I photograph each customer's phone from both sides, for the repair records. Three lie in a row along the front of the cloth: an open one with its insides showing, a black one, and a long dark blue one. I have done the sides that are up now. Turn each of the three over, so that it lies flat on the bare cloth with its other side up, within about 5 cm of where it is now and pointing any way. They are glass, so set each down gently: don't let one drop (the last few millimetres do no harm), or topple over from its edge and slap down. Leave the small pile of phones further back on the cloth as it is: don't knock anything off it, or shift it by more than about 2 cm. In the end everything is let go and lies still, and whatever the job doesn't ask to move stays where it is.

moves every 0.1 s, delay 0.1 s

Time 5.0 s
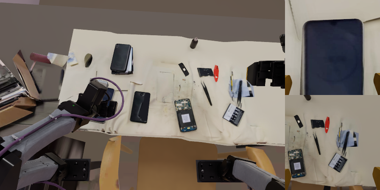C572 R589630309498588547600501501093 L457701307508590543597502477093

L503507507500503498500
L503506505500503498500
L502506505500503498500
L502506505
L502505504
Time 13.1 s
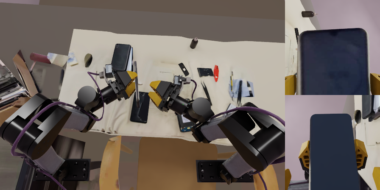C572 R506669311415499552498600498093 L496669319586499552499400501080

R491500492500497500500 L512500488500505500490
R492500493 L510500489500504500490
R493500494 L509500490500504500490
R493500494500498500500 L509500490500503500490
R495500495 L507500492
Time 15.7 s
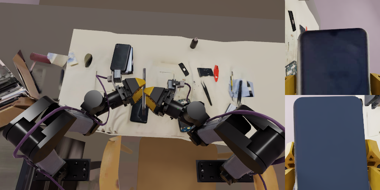C572 R501670306412500548499600498081 L503669313590499544499400501080

L500500500500500500513
L500500500500500500511
R500494500
R500494500
R500494500
R498494498503499499490 L489500511500496500500
R495494497503499496490 L479500522500492500500
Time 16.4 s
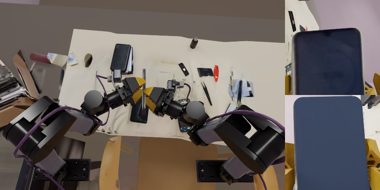C572 R501671306412502548500600496081 L503669313589499545499400501092

R495494496503499495490 L476500525500491500500
R490494497504499491490 L467495520500494503500
R485496500504499487490 L462490511500498505500
R483498501505498485490 L460490503499500507500
R482501501504498483490 L460501495495503513500
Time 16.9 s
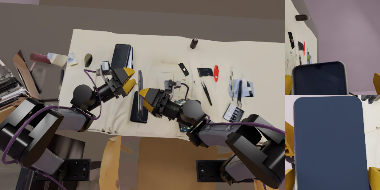C572 R497669304411508546508600497081 L491662321584495554498400494092

R483507501503499480490 L463513489490505519500
R483509501503499479490 L463518488488506522500
R483508501504498479490 L463519486486507522500
R484508502504498479490 L464520486485507523500
R485507502504498480490 L466516486484507521500
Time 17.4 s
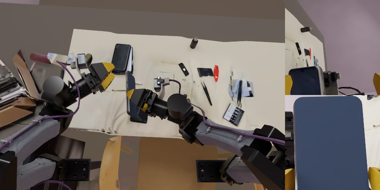C572 R489669303413525543528596501081 L475652321582506556515402490092

R484506501504498480490 L466511483485507521500
R484504502504498480490 L466509480484507520500
R484504502504498480490 L466509478484507519500
R485507503504498480490 L467507474484507518500
R485514503503498479490 L468504471484507517500
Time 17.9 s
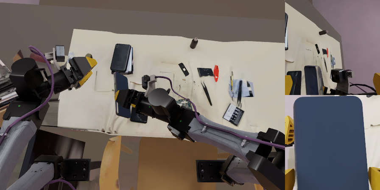C572 R481668302419541542547588506081 L460644320578528557539408492092

R486520503502498478490 L469501470485507515500
R486525502502498476490 L470497468486507514500
R486525502502498476490 L470496467485507513500
R486523502502498477490 L472497468484507512500
R484524503502497475490 L483506472484506507500
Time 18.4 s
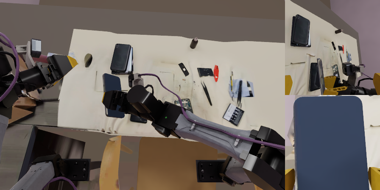C572 R473669302428556541564576510081 L445635316569547556560420493092

R484527503502497472490 L495515475484505502500
R483532503503497469490 L501519479484504499500
R486536501503497468490 L501516486486502497500
R491542501502497466490 L501512490488501496500
R496545501502497465490 L501510492489500496500
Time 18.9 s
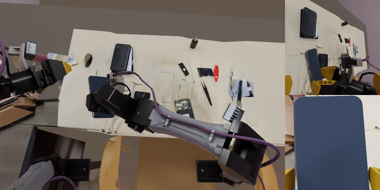C572 R462673302442571541581556517081 L442635311568554550565424494092

R501547502502497465490 L501507493491500496500
R506548501502497465490 L501504493493500497500
R510549500502497464490 L502501495495501497500
R513550501502497463490 L502499497498501497500
R516549500501497468490 L502498498
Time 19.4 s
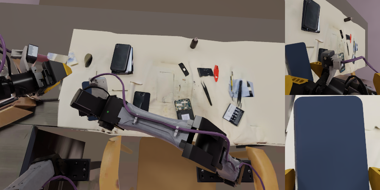C572 R455684302465583543593528522081 L442638310568557545564423501092

R520547500501498473490 L502499499
R523542499500498478490
R520533501500499482490
R516528502501499486490
R513526502501499489490
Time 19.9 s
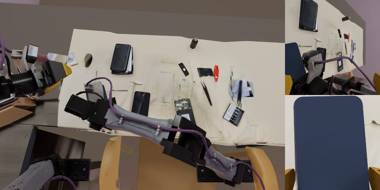C572 R456694302480588543597510524081 L443637309570556545562422501092

R513527501501499490490
R513530501500499490490
R513531501500499490490
R513534500500499490490
R514536500500500489490
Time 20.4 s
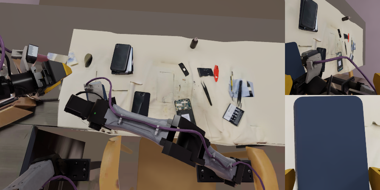C572 R455694302480588543596510525081 L443637309570556545562421501092

R515535500500500489490
R515534499500500489490
R515530499500500490490
R515529499500499490490
R515528499500500490490
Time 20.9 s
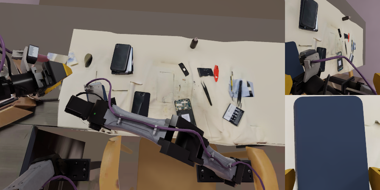C572 R455697302481588543597509525081 L443637309570556545562421501092

R515527500500500490490
R513524499500500491490
R511517499499499493490
R507508499500499496490
R504502500
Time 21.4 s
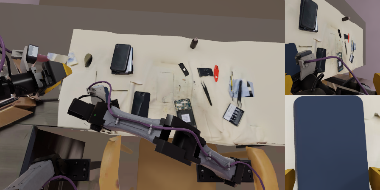C572 R458703302487589544597502525081 L443637309570556545562422500092

R504501500
R504501499
R504501499
R504501499
R504501499
R503501499
R503501499
R503501499
R502501499
R501501499
R501501499
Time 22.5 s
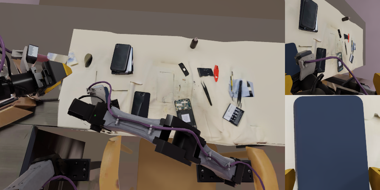C572 R458703302487589545597502525081 L443637309570556545562421501092

R501501499
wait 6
R501501499499500499514
R501501499499500499512
R501500499499500500510
R497499501
R495499501
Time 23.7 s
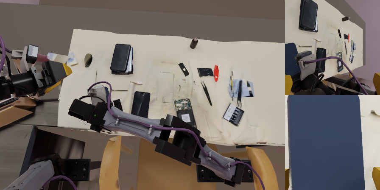C572 R460703302489589544597499526092 L443637309570556545562421501092

R495499501
R496499501
R497499501
R496499500
R497499500
R497499500
R497499500
R498499500
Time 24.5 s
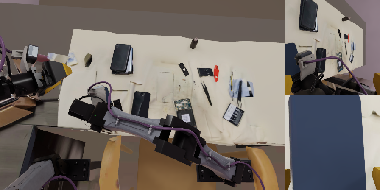C572 R459704302488589544597500526092 L443637309570556545562421501092

R498499499
R498499500
R499499500
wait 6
R496481501501500504500
R493463502503500508500
R491444503505500511500
R491426505507500514500
R508425500506505510500
R527434494503510504500
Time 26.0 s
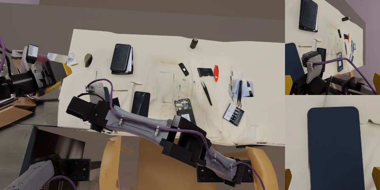C572 R457693302480587545596509525092 L443637309570556545562421501092

R544456489500513497500
R554475488499514492500
R559485488499515489500
R546488493501512491500
R545485495502511492500
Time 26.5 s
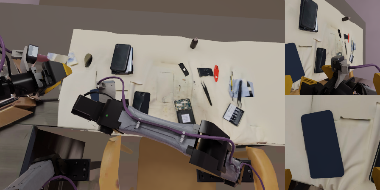C572 R469680297485588544599511511092 L443637309570556545562421501092

R548485495503512492500
R554485494503513492500
R545484498503511493500
R542487501503510493500
R539491504504509493500
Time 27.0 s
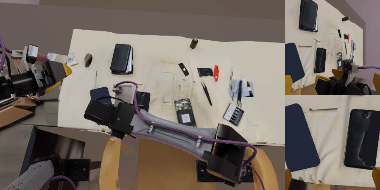C572 R482679293494590542600507498092 L443637309570556545562421501092

R540494503503508492500
R537493503504507492500
R528489505505505494500
R524490506505504494500
R522492507505503494500
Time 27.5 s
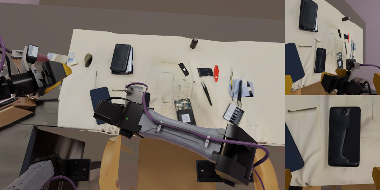C572 R491681293500591541599504490092 L443637309570556545562421501092

R522494507504503494500
R522494508505503494500
R518491508505502495500
R515491509505501496500
R513492510506501497500
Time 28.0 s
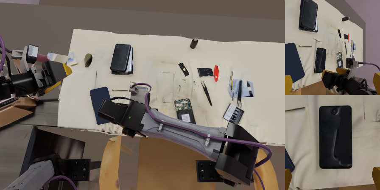C572 R495683293504592540599501487092 L443637309570556545562421501092

R512492510506501497500
R509490509506500497500
R507488509506500498500
R507487509506500497500
R508487509506500497500
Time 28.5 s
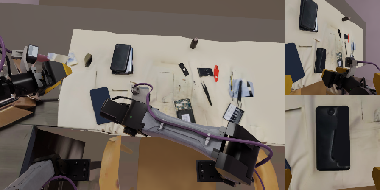C572 R496684293505592539599501486092 L443637309570556545562421501092

R508487509506500497500
R507488508505500497500
R506491505504499498500
R504494502502499498500
R503497500
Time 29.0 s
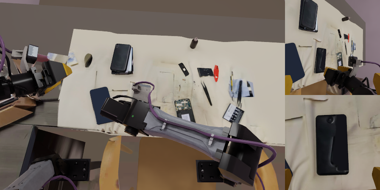C572 R497682296505590544599502485092 L443637309570556545562421501092

R503500499
R501501499
hold
hold
hold
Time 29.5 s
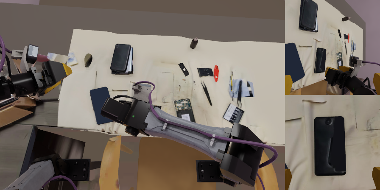C572 R498681296507589545599500486092 L443637309570556545562422501092

hold
R498513507
R498524514
R498537520
R498547520
R496551517
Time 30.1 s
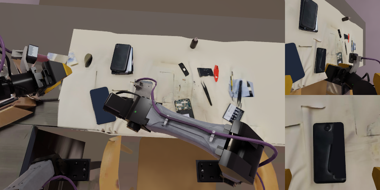C572 R499685301507589545599500484092 L443637309570556545562422501092

R494541511
R493534509
R494531508
R496533507
R498533505
